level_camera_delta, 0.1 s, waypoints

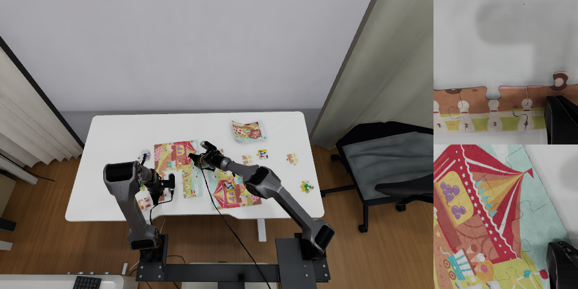R -121 1128 535, -37 87 31, 81 47 -35, 0. L -297 1129 378, 0 100 0, 12 0 -99, 0. Camera 1144, -2 87 50, 100 2 0

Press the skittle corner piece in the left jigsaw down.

R502510496497500497500 L500495500497500500500
